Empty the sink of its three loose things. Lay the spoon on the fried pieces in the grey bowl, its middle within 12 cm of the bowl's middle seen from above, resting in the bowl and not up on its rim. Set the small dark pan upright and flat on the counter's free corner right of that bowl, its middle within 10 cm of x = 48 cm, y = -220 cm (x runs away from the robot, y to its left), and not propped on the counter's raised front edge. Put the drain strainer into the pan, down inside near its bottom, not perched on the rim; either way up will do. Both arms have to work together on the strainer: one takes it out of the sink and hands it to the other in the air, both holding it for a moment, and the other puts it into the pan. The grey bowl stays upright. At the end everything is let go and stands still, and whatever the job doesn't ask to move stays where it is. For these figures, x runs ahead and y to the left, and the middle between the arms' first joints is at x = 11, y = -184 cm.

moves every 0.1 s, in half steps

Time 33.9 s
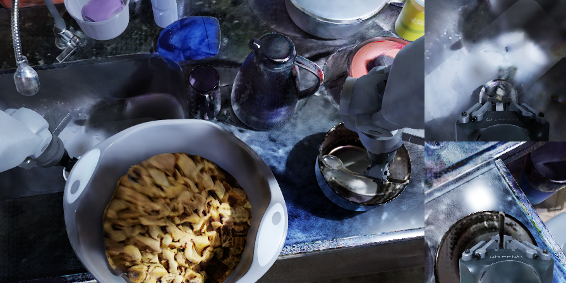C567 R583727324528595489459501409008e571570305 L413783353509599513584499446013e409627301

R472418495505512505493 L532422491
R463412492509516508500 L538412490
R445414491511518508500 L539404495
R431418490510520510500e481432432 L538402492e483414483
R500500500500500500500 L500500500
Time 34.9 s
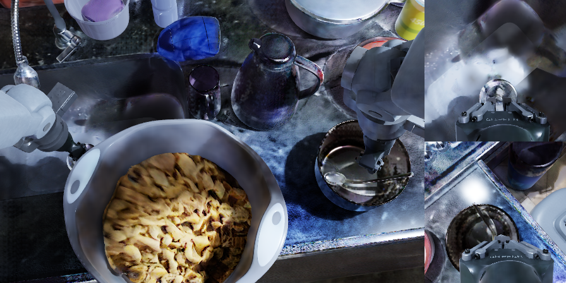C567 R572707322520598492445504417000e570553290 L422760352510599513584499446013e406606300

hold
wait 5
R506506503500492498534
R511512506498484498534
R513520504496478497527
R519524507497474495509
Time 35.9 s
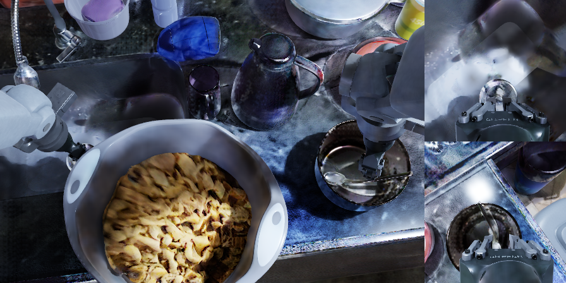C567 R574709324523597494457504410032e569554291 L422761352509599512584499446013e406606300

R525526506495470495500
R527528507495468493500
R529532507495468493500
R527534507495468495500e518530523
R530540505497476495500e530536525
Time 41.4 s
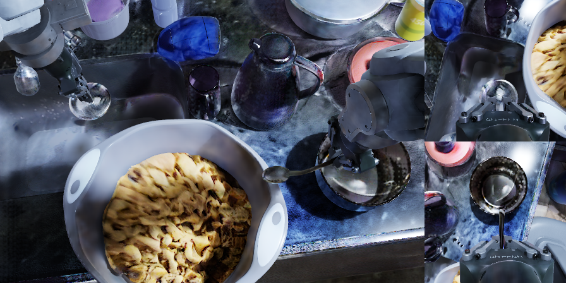C567 R547685320498599511536511407008e581541262 L440697356514599505533500405013e414564284

R434494493504484513493 L523456498500520500490
R423494489504480515493 L532444501500524498490
R451498492501486508493 L519462505502516500490
R450504494501486508493 L514472502502512500490e489500494
R436508493502482513493 L523470498500516500490e485500493
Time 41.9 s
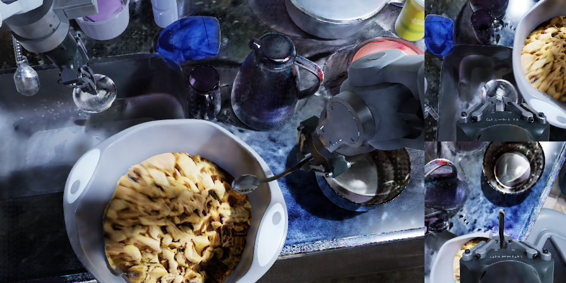C567 R532684318486598512547517413008e582542264 L445688355515599502517500401013e413562282

R424508491504480515493 L529464497500518498490
R451506492501488508493 L520474501500512500490
R450512494501488508493 L516480503500510500490
R436518495502484513493 L518482499502512500490e492502499
R426520493502480513493 L521478497502514500490e489502496
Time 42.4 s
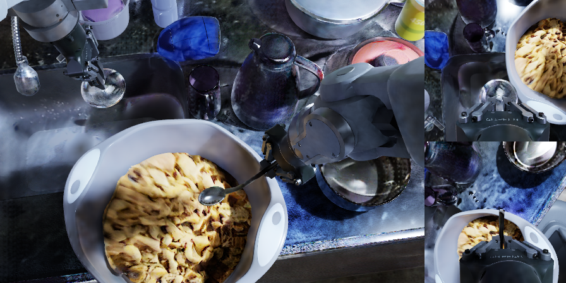C567 R517687317475596511556524421008e581545272 L450682355515599501505500400013e413561281

R454512496501488506493 L515484496500508500490
R456520498501490506493 L506494501
R443532498503488509493
R436540493501488508493
R442546492499492506493 Le486510502
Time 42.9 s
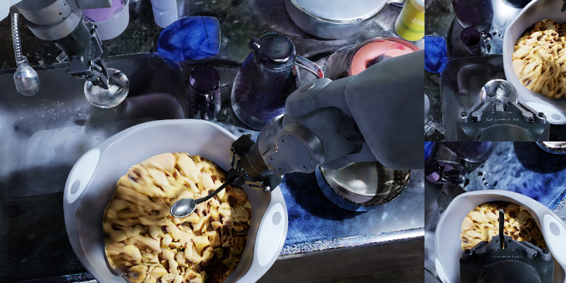C567 R504694316467594510562529427008e576550284 L452681354515599500502500400013e412561281

R446552493499494504493 Le482512501
R449556491500494502493e478554571
R455562490e484562572
R461562491
R469556493
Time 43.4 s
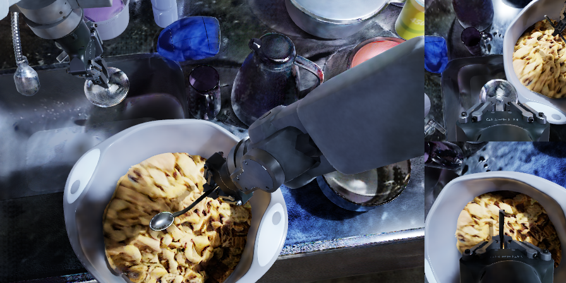C567 R495708315466594509563530428008e569562299 L452681354515599500502500400013e411562281

R479534494
R485528495e511544530
R486530500e519550532 Le486510502
R485530495 Le486510502
R486522498
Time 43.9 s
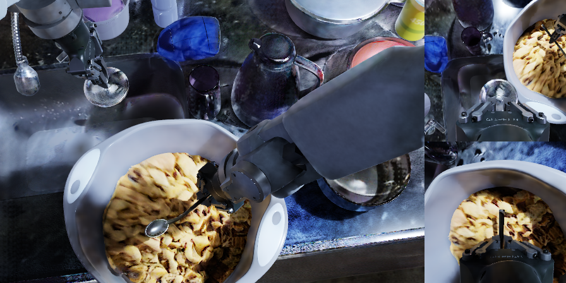C567 R491717314466594509563530428008e569572307 L452681354515599500503500400013e409564281

R488518500
R490510500e516528513
R492508501e522530512
R492508499
R494510499
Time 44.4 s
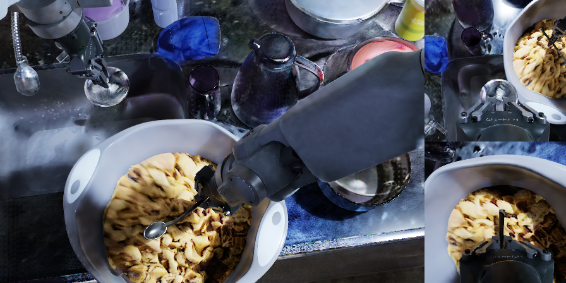C567 R490720313466594509564530429008e571577309 L452681355515599500502500400013e408564281

R494510501
R494510501e511522508
R496510501e515524509
R494504499
R496500501
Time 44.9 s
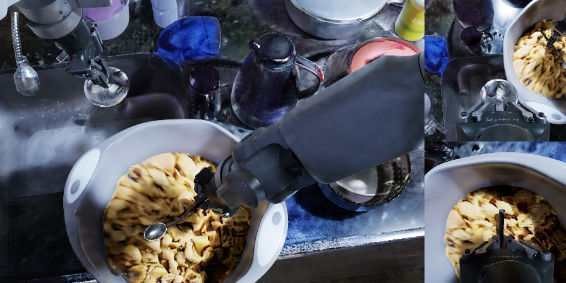C567 R490722313466594509564530429008e572580311 L452681354515599500503500400013e408564281

R496500501
R496500501
R496500501
R496500501
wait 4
R500500500500500500527
R500500500500500500527
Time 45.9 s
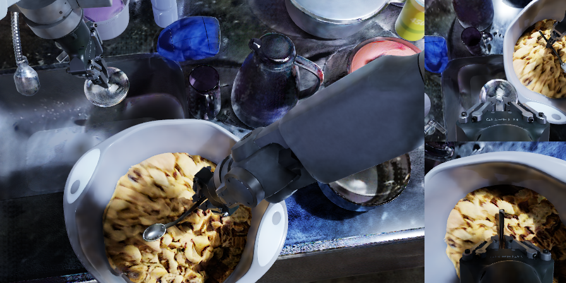C567 R489722314466593509563530429019e572581311 L452681354515599500503500400013e408564281

R500500500500500500521
R502500498500500500507
R503502494
R503502496
R503502496
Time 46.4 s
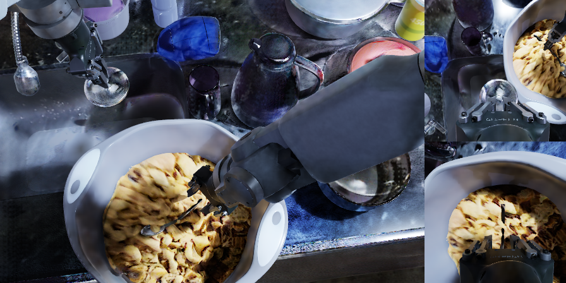C567 R489721314465593510563531429032e572581311 L452681354515599500503500400013e408564281

R504482499498502502500 L509500497500502500490
R506462501497504504500 L519500493500506500490
R504444511497512508507 L528500491500508500490
R501438516494516509507 L532500489500508500490
R499432520492520513515 L537500488500510500490
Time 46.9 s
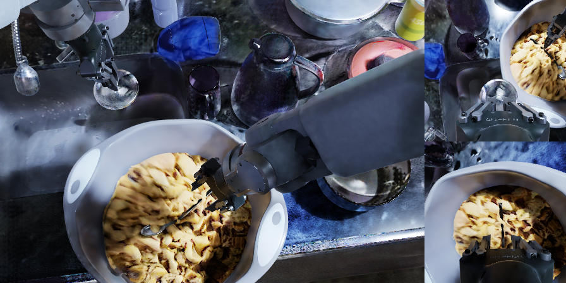C567 R492712314462592507555528422040e581576305 L457681353515599499498500400013e410564282

R498428524491524515512 L543500487500510500490e505506509
R498428526489526516518 L545500487500512500490e503508509
R497430528489528516512 L543502485498512498490
R500432535489530516517 L541502485500510500490
R502432537489530516512 L543500485500510500490
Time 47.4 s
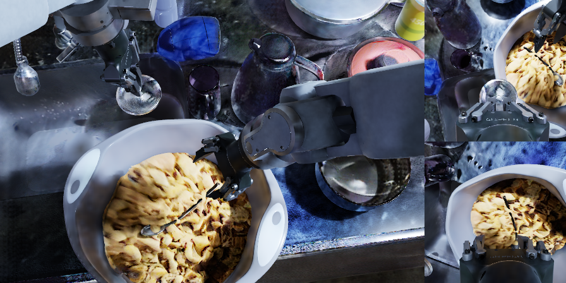C567 R493696318453588506531522407064e597574294 L467681350515599498489500401013e413565284

R503432543489530516515 L545500485500512500490
R502430549489530518510 L543500487500512500490
R503430553491530519513 L539502486500510500490e502512511
R505432556491530517509 L535502488500508500490e498516512
R501456539494518509506 L522500490
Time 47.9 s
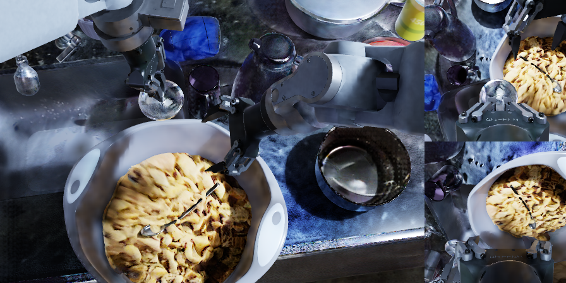C567 R494682327443582509504513401082e608575286 L476681347515599497481500402013e415566286

R503454541494518509510 L517500493498504500490
R504444547490524512508 L517500493500506500490
R503454543496518510506 L515500496
R497464540498516510509 L506500499
R491466541494518511508 Le491510505
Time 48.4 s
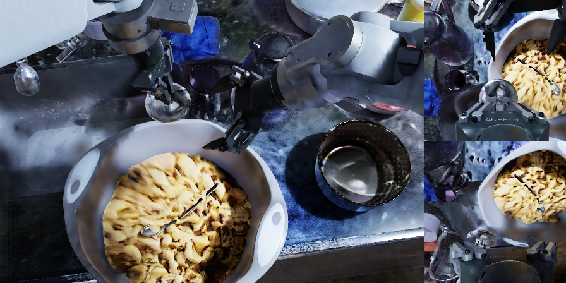C567 R495673335438577512487505401095e611576283 L479681346514599497478500402013e416566287

R493472539497514508506 Le489512504
R490482535497512506505
R486486532497510506500
R487488530499508504500
R485494526500506502500
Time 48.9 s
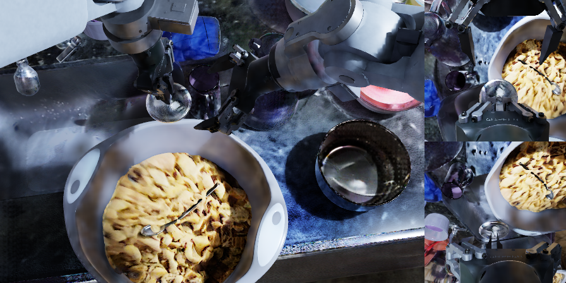C567 R492670341435575514478500402101e610577284 L479681346515599497478500402013e415567287

R486498520
R489500516
R489500514
R490498512502502502500
R490498512
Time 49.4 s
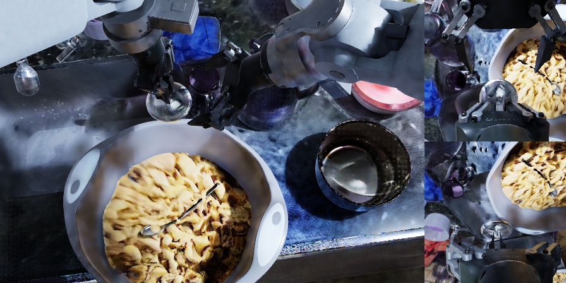C567 R490671343435575514477499403101e608577287 L479681346515599497478500402013e415567287

R490498512 Le491508503
R490498512 Le491508503
R494496511
R497494508
R497494508
R497494506
R497494506
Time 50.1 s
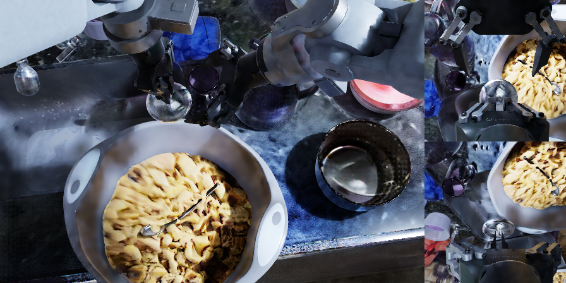C567 R489671344435575515477499403101e607577288 L479681346515599497478500402013e414568288

R499494504
R499496504
hold
hold
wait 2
R491512503
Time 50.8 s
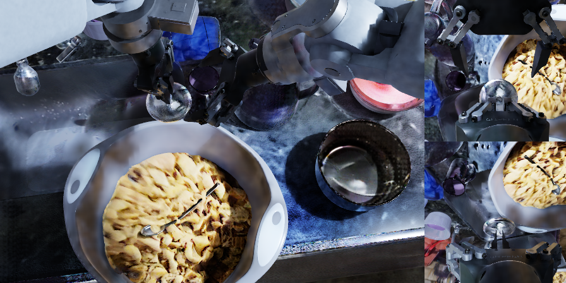C567 R488671345435574516477500403101e606577289 L479681346515599497478500402013e414568288

R481522505
R475534504
R471538505
R473538505
R475534504
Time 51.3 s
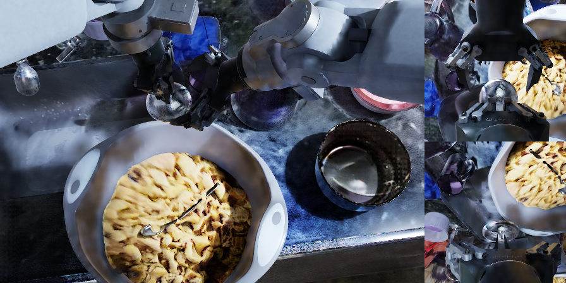C567 R482679347435574516477500403101e600579295 L479681346515599497478500402013e414568288

R479528505
R489518502
R492514501
R489514502
R490516500
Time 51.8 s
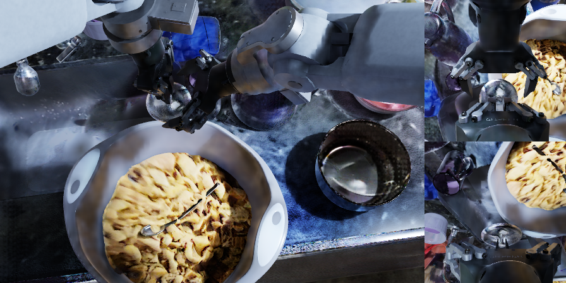C567 R479683348435574516477500403101e597581299 L479681346515599497478500402013e414568288

R492512501
R494510501
R494510501
R494510501
R494510501
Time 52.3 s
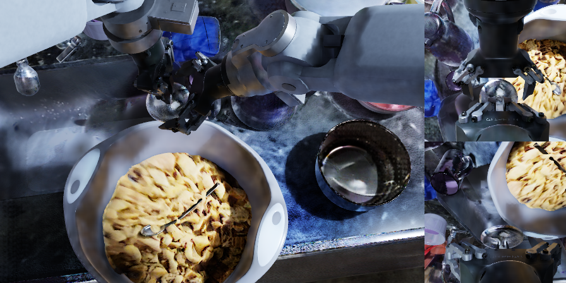C567 R477685348435574516477500403101e595582301 L479681346515599497478500402013e414568288

R494508499
R498506500500502500460
R498504500500502500460
R499502496498500500460
R502504498500500500460 L503500496
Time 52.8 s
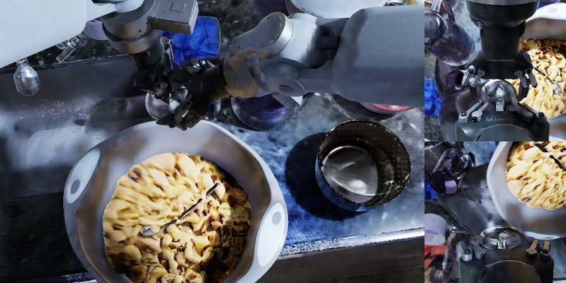C567 R476685348435574516476500403078e594582301 L479681347514599497478500402013e414568288

R502504500500500500460 L503500496
R502504500500500500460
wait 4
L502500498498500500519
L502500498498500500519
L500500500500500500516
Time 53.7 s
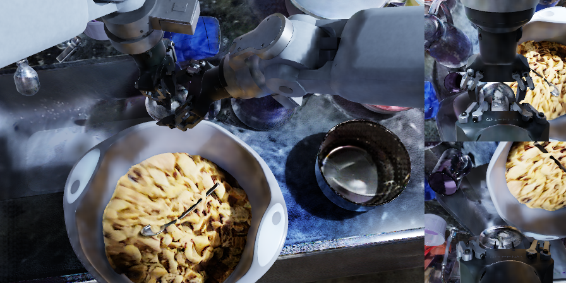C567 R476686348435574516476500403078e595583302 L480681345515599496478499402029e414568288

L495502507502500500505
L493502505
L495500505
L497500504
L489478504
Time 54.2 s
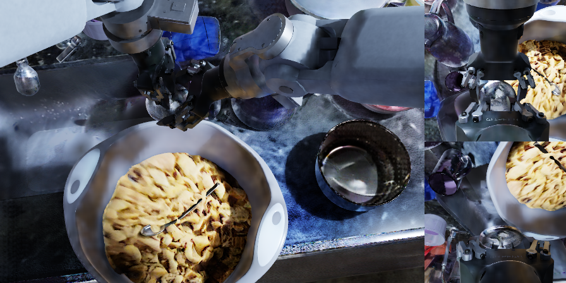C567 R476686348435574516476500403078e595583301 L479680346515599496478499403031e413568287

L479456503
R506498499 L464440506
R513498498 L455442504
R511498498 L463460504
R524500492499500496490 L459464501
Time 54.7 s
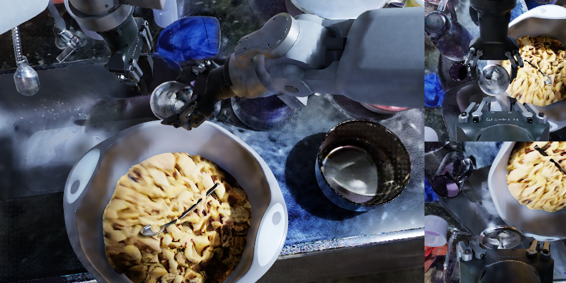C567 R479686348436575516476500403078e597582300 L470668346515599496478500403031e409564281

R540500491 L449462499
R536498492 L455466502
R546500490499500496490 L463476502
R561498486497498493490 L460478499
R565498489499500494490 L460480499
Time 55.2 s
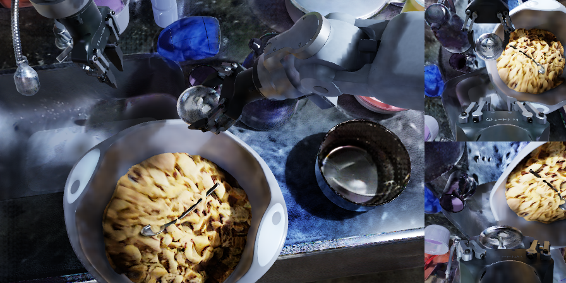C567 R492686346439578515476500403078e604581293 L459662346515599496478499403031e404562276

R564498491499500494490 L480488501e500486486
R567498485497500493490 L496496499e512484492
R571498488499500494490 L500498502
R544498489
R544498491499500496490
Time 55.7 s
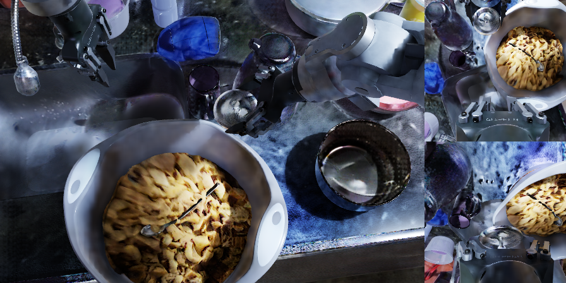C567 R506686344442580514476500403078e612581285 L458661346515599496478499402031e404560275

R559498488499500494490
R573500488499502494490
R544500489 Le513488496
R544502491499500496490 Le515486494
R559506488497498493490
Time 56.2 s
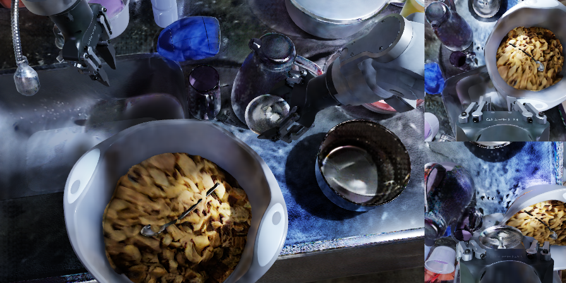C567 R522687341447584513477500403078e619582275 L458661346515599496478500403031e406558274

R571508490497502493490
R545502496
R543506495499500496490
R558514492499498492490
R570520492499502492490 Le513488496
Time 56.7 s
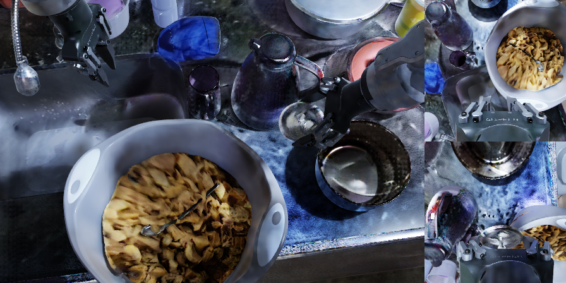C567 R535689339451587512477500403078e624584268 L458661346515599496478499402031e406558274

R542510493 Le513488496
R541514495497502495490
R554522493497500491490
R566530493498500489490
R542518493
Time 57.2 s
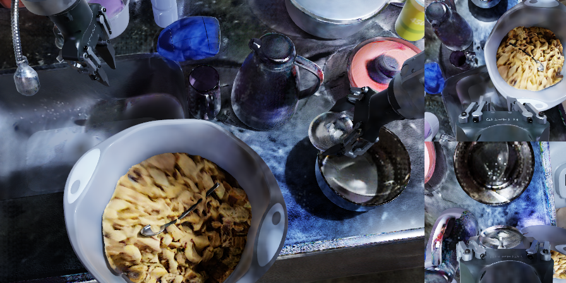C567 R550695337458590510477500403078e628586262 L458661346515599496478500402031e407557274

R539522497499502496490
R549532496499500494490
R558542494497500493490
R551540497
R541538497499502496490
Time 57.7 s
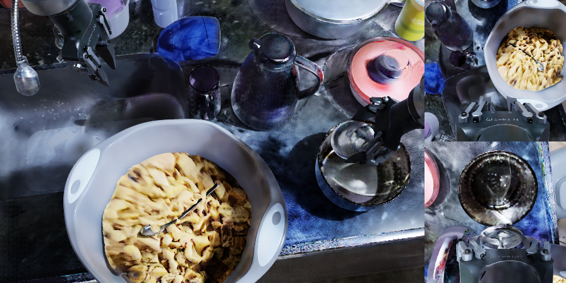C567 R562704336462592509477500403078e629589260 L458661346515599496478500402031e407557274

R533534496e499500504 Le509492497
R525528498 Le511492498
R520524499
R514522500
R510518500
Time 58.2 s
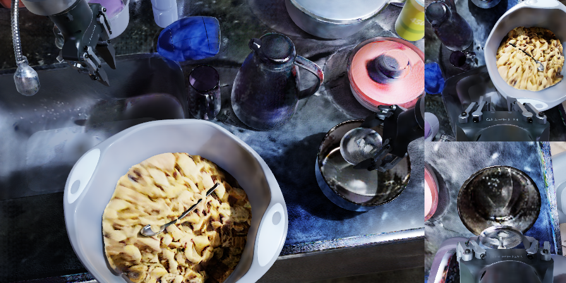C567 R567710335463592509476500403078e629590261 L458661346515599496478500403031e408556273

R508514499
R506512501
R506512499
R506510501
R506510501
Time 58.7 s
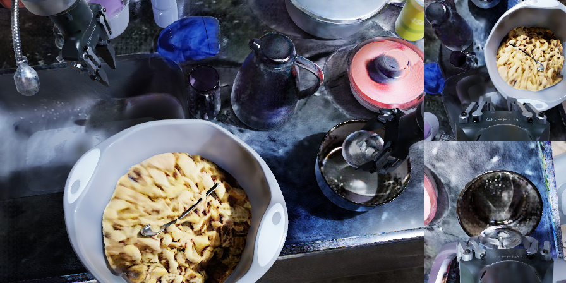C567 R568713335463592509476500403078e630591262 L458661346515599496478500402031e409556273

R506510501
R502506500
hold
hold
hold
R500518502
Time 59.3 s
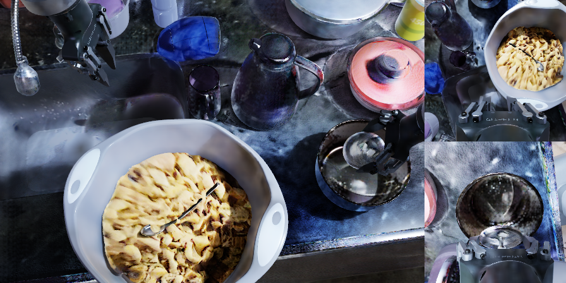C567 R569715336463592509476500403078e629591263 L458661346515599496478500402031e409556273

R500538502
R500558498
R500564498
R501566496
R500558498
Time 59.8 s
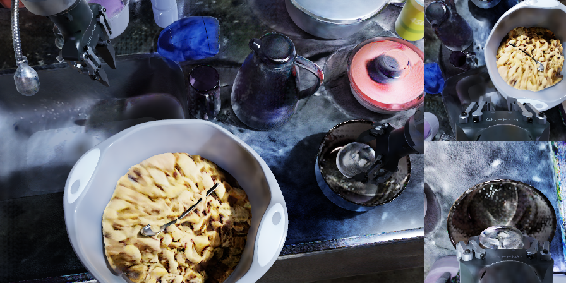C567 R569729335463592509476500403078e628595270 L458661346515599496478500402031e409556273

R498548498
R498526500
R500520502
R499520504
R500522502
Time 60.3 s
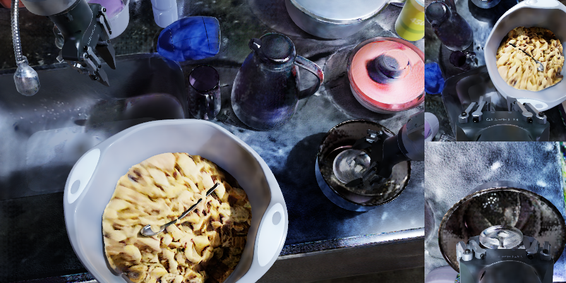C567 R569736335463592509476500403078e626598276 L458661346515599496478500402031e409556273

R498518500
R498514502
R498512502
R497510504
R498508502
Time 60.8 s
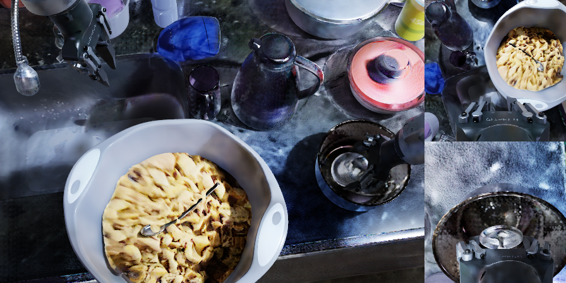C567 R569740335463593509476500403078e625600278 L458661346515599496478500402031e409556273

R498508502
R498510502
R497506504500500498514
R498500502500500498512
R496498501500500500510
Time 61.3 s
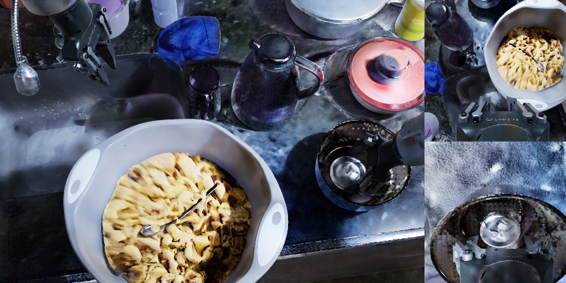C567 R569742335464593509476500403087e624600279 L458661346515599496478500402031e409556273

R496498501
hold
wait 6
R504476499
R506452499
R510428500
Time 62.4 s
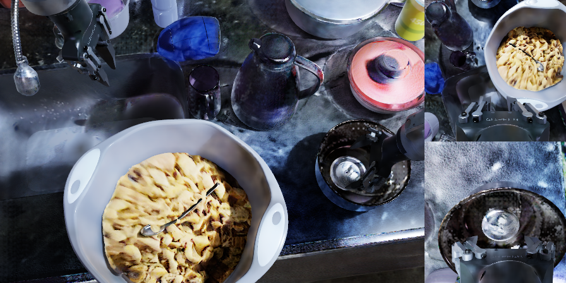C567 R570735335464593509476500403089e626598275 L458661346515599496478500402031e409556273

R515416496
R517408497
R519408497
R517424497
R514438498e505476460
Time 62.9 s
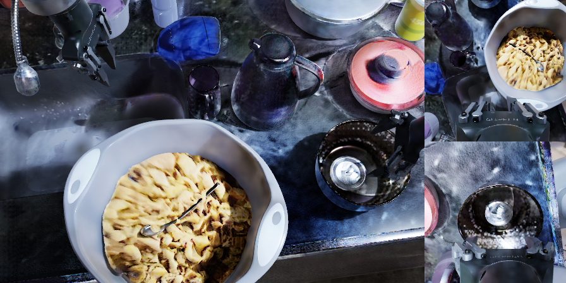C567 R574714334464593509476500403089e631592260 L458661346515599496478500402031e409556273

R509468497e499482482
R504490499
R501502496
hold
hold
